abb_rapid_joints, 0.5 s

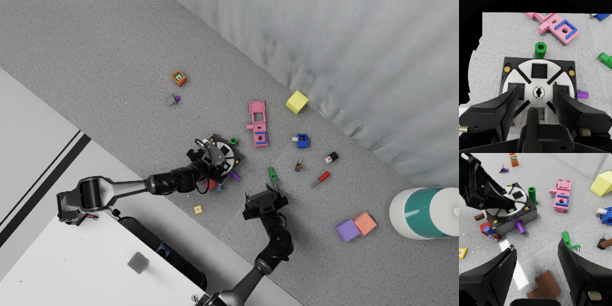R joints -5 102 -76 52 58 -84, 420 -185 94, 40 64 -66, 85 -53 0, 64. L joints -42 117 -103 25 56 -52, 423 -4 68, 57 -2 -82, -5 -100 -1, 55. Camera 274 -165 1503, 13 9 -99, 61 -79 1
T_ROB_R: MoveAbsJ [-5.4,101.5,-76.0,52.2,58.5,-83.6], vmax, fine, tool0;
T_ROB_R: g_MoveTo 63.6;
T_ROB_L: MoveAbsJ [-42.0,117.4,-102.9,25.4,55.6,-52.0], vmax, fine, tool0;
T_ROB_L: g_MoveTo 55.2;

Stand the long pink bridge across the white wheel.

T_ROB_R: MoveAbsJ [9.5,125.0,-116.1,30.0,56.4,-42.7], vmax, fine, tool0;
T_ROB_L: MoveAbsJ [-38.5,99.3,-87.2,12.8,50.9,-27.4], vmax, fine, tool0;
